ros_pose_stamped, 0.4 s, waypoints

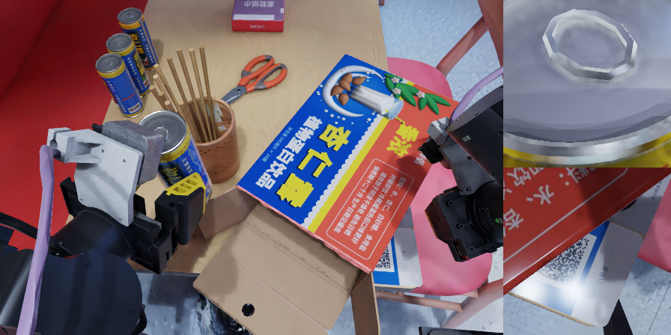R 142 -191 175, 32 13 -94, 41 -91 1, 0. L 136 122 261, 87 -34 -35, -37 -93 -1, 50. Camera -39 6 581, 50 8 -86, 8 -100 -5
right_pose: {position: {x: 0.1416, y: -0.1911, z: 0.1752}, orientation: {x: -0.963, y: -0.207, z: -0.172, w: 0.031}}
right_gripper: {position: 0.0000}
left_pose: {position: {x: 0.1357, y: 0.1220, z: 0.2606}, orientation: {x: 0.807, y: -0.158, z: 0.560, w: 0.102}}
left_gripper: {position: 0.0500}

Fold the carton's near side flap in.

right_pose: {position: {x: 0.1079, y: -0.1928, z: 0.1734}, orientation: {x: -0.969, y: -0.131, z: -0.209, w: 0.026}}
left_pose: {position: {x: 0.1657, y: 0.1594, z: 0.2598}, orientation: {x: 0.822, y: -0.123, z: 0.551, w: 0.077}}
left_gripper: {position: 0.0342}
